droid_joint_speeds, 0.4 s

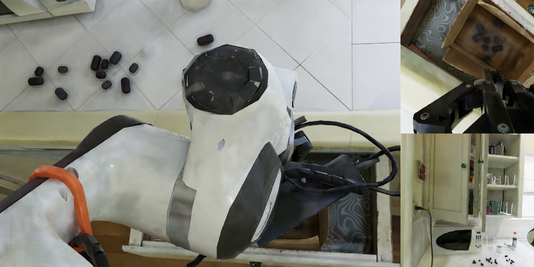R joints -15 2 -25 -144 3 146 -50, 350 -296 21, -1 2 -100, -13 99 2, 12. Camera 174 -311 711, 38 11 -92, -35 -90 -26

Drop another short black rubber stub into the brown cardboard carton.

[-0.09, 0.46, 0.20, 0.03, 0.58, 0.38, -0.31, 1.00]
